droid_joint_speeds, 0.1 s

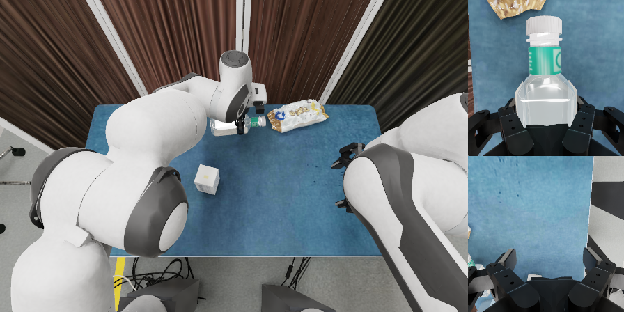R joints 2 -32 -4 -148 8 116 39, 372 -234 298, 0 16 -99, -100 -1 0, 85. L joints -13 40 -8 -94 2 135 17, 654 11 68, 1 -7 -100, -99 -14 0, 60. Camera 190 7 873, 38 2 -92, 7 -100 1

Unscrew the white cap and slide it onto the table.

[0.17, 0.54, -0.24, 0.35, 0.47, 0.06, -0.37, 0.00, 0.42, -0.24, -0.40, -0.41, -0.54, 0.36, 0.49, 0.77]
